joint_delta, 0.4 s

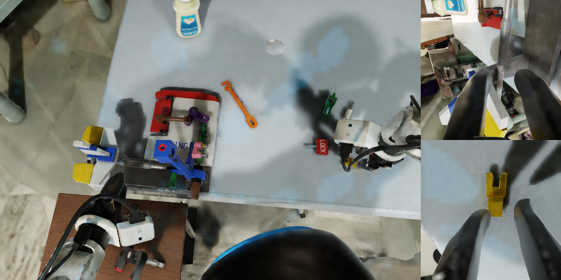R joints -59 -98 72 -5 41 42 46, 193 -324 29, -1 1 -100, 77 -64 -1, 30. L joints -31 90 -51 -35 12 16 5, 289 142 94, 76 -43 -48, -43 22 -88, 19. Camera 111 33 661, 33 -11 -94, -32 -95 0

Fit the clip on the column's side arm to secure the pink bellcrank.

R518521508517513486472501 L500500500500500500500501
